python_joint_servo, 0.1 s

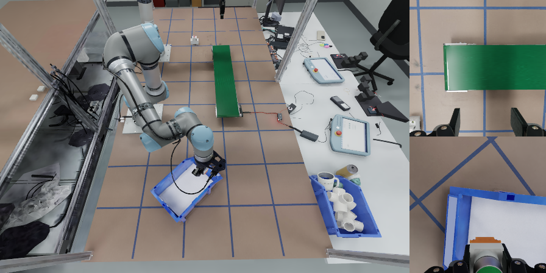R joints 31 -73 91 -108 -90 -21, 417 -818 193, 1 0 -100, -62 -78 -1, 37. L joints -88 -98 -77 -94 90 2, 557 259 363, 0 0 -100, 0 -100 0, 61. Camera 426 -1114 1013, 0 51 -86, 100 -1 -1
right.servo_j([0.536, -1.283, 1.584, -1.891, -1.568, -0.364])
right.gripper.move(0.037)
left.servo_j([-1.527, -1.703, -1.349, -1.637, 1.569, 0.027])
left.gripper.move(0.061)

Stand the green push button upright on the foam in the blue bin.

right.servo_j([0.369, -1.309, 1.611, -1.890, -1.568, -0.456])
right.gripper.move(0.021)
left.gripper.move(0.060)
